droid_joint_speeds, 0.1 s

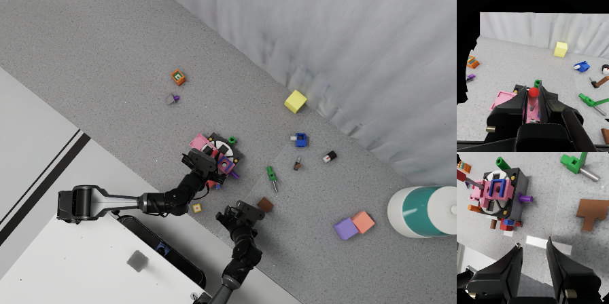R joints 5 84 -61 32 54 -12, 321 -167 86, 36 44 -82, 19 -90 -40, 36. L joints -52 113 -102 56 61 -82, 424 -7 156, 84 12 -52, 14 -99 0, 16. Camera 274 -165 1503, 13 9 -99, 61 -79 1

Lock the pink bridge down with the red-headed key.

[0.00, 0.00, 0.00, 0.00, 0.00, 0.00, 0.63, 0.00, 0.02, 0.04, 0.03, -0.04, -0.05, 1.00]
